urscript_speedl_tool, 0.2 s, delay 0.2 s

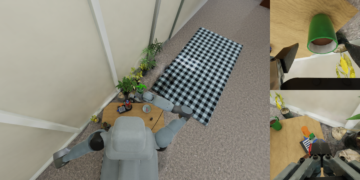R -63 1185 429, -69 71 14, 19 0 98, 0. L -336 1404 168, -23 86 44, -88 0 -47, 87. Camera 1557, 2 91 42, 100 -2 0

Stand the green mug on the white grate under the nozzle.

speedl(in_tool([0.000, 0.000, 0.000, 0.00, 0.00, 0.00]), a=5) # right
rq_move(255) # right
speedl(in_tool([0.001, 0.000, 0.065, 0.00, 0.00, 0.00]), a=5) # left
rq_move(34) # left
